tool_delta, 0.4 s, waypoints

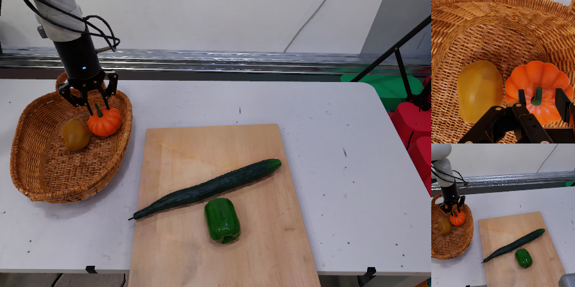R -297 541 581, 0 100 0, 87 0 49, 39. Camera 627, 1 76 65, 100 -1 0

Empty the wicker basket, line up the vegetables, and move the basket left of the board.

R499499500500500500461
